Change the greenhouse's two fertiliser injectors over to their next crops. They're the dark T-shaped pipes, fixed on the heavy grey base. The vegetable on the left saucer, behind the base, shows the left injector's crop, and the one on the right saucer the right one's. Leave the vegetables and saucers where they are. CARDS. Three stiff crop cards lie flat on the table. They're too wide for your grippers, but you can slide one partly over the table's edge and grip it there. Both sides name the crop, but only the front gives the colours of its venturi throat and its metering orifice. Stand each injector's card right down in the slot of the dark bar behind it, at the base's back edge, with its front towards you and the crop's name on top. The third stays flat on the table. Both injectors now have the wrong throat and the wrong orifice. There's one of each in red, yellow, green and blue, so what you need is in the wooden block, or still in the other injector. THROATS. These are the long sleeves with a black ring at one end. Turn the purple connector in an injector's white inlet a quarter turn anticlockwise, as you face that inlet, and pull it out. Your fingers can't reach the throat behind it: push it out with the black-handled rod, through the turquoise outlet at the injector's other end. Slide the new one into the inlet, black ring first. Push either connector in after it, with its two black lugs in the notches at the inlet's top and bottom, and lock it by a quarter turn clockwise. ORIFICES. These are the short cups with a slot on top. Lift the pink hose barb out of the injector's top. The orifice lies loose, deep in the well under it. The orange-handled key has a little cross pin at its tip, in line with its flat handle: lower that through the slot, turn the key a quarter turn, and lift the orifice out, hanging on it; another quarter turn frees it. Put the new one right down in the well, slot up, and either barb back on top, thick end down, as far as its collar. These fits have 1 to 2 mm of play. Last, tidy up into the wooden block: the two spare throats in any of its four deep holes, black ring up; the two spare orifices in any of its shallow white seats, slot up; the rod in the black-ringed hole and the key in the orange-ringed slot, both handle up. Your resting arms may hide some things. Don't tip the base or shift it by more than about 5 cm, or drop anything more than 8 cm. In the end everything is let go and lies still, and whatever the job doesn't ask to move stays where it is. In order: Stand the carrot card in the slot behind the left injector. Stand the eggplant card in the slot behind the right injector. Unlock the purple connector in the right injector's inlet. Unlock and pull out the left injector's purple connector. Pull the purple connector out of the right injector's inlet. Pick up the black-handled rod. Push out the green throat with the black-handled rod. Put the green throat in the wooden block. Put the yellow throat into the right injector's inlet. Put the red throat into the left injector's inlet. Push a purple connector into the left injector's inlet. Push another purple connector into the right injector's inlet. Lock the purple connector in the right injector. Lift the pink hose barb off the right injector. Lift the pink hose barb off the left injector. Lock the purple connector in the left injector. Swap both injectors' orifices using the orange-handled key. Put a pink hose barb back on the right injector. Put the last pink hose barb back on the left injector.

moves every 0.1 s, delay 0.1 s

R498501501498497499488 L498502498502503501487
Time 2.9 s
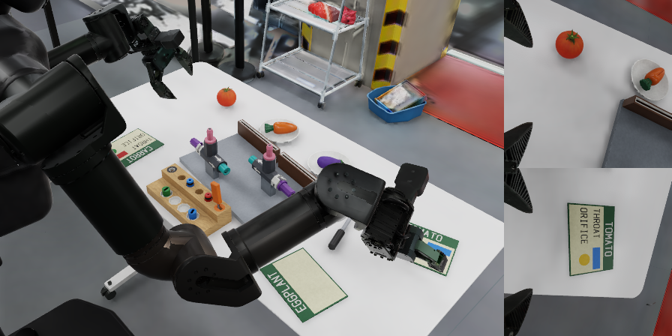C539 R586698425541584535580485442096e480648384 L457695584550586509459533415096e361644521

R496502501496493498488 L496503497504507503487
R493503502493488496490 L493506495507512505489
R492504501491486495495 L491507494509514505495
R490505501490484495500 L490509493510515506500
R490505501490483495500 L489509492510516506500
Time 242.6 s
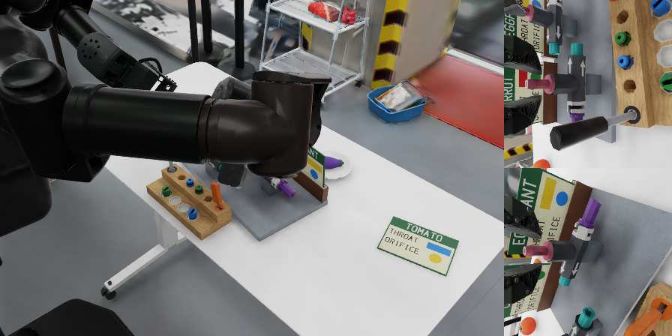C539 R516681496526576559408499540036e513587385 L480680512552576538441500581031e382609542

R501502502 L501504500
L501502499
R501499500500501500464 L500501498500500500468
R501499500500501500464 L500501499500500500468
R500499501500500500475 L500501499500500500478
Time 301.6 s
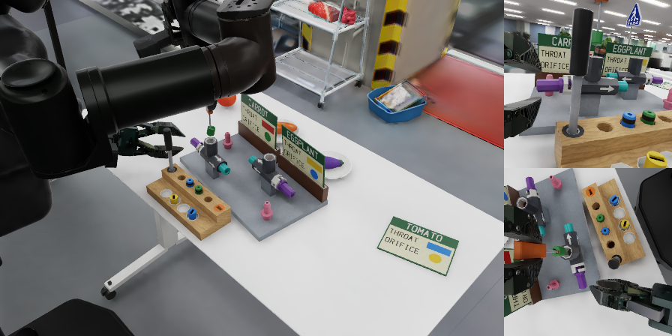C539 R480661511514599506464500593022e503583429 L461696526593527524478595480036e331631526

R500509501
R500507500500501500490
R500504500
R500502501
hold
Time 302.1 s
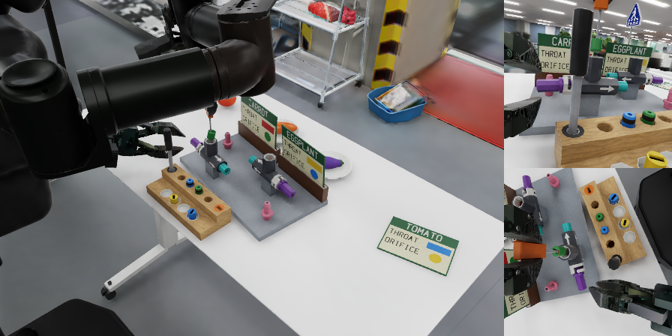C539 R480664512514599505464500593022e503584429 L461696526593527524478595480036e331631526

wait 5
R500503500
R500506500
R500505499
R500505500
R500506500
R499507500
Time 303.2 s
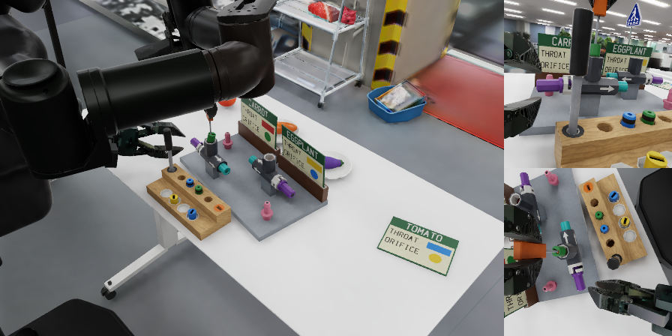C539 R480666512514599506464500593022e503585430 L461696526593527524478595480036e331631526

R498506500
R498503500
hold
hold
hold
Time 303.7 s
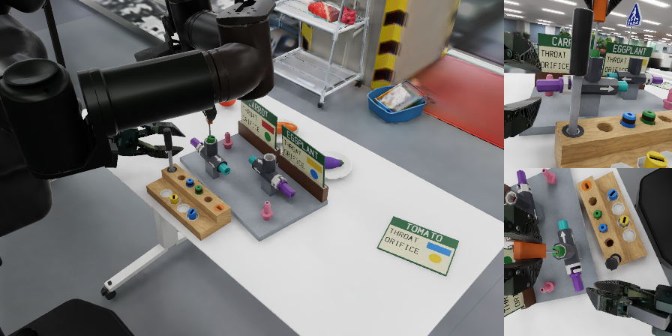C539 R479668512514599505464500593022e503587430 L461696526593527524478595480036e331631526

R500507500
R500514500
R501516499
R501514499
R501512499
R500511499
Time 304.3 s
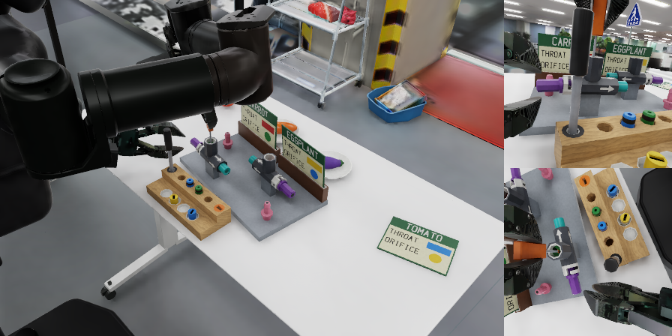C539 R479675512514599506464500593022e502589431 L461696526593527524478595480036e331631526

R500506500
hold
R500501500500497500490
R500501500500493500490
R501500499499488500490
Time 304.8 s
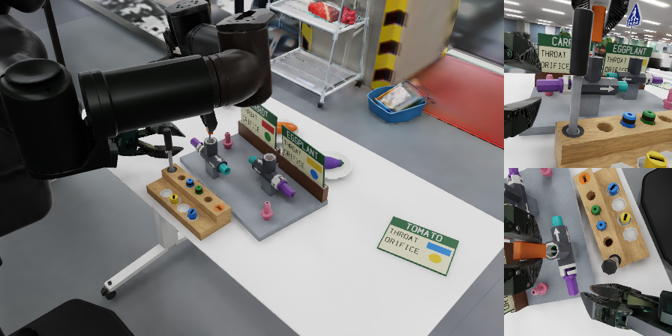C539 R479676512513599506461500592022e502590431 L461696526593527524478595480036e331631526

R502500499499485500490
R502501499500483500490
R502501499500483500490
R502500500500484500490
R502500500500483500490
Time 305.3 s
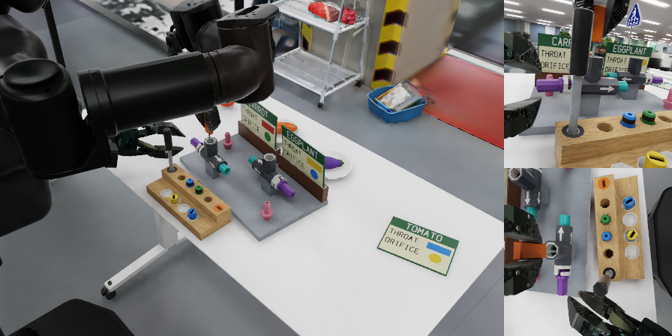C539 R479676512511599510435500576022e503587430 L461696526593527524478595480036e331631526

R502501500500483500490
R502501500500483499490
R502500499500483499490
R502500499499483500490
R502501500499483500490
